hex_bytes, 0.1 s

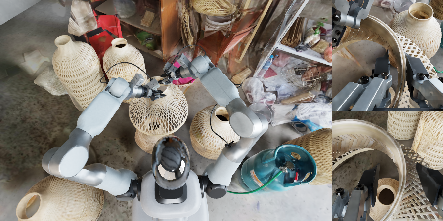R -49 784 659, -73 64 24, 34 3 94, 47. L -14 787 553, 69 65 33, 43 0 -90, 17. Camera 1651, -1 87 49, 100 1 0

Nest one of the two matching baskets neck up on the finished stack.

800800800800800800739800800800800800800FFF
